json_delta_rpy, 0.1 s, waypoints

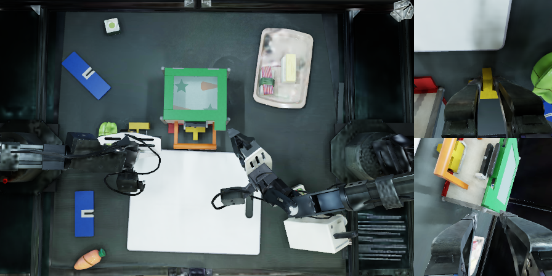R 48 -87 132, 66 55 -51, 41 31 86, 28. L 63 160 22, 27 0 -96, 1 100 0, 11. Camera -4 -6 856, 7 -2 -100, 0 -100 2

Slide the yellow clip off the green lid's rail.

{"right": {"position": {"x": 6.6, "y": 5.0, "z": -4.1}, "rotation": {"roll": 0.2, "pitch": -0.4, "yaw": -0.3}, "grip": 0.46}, "left": {"position": {"x": -0.6, "y": 0.2, "z": -0.9}, "rotation": {"roll": -0.1, "pitch": -0.2, "yaw": -0.4}, "grip": 0.48}}
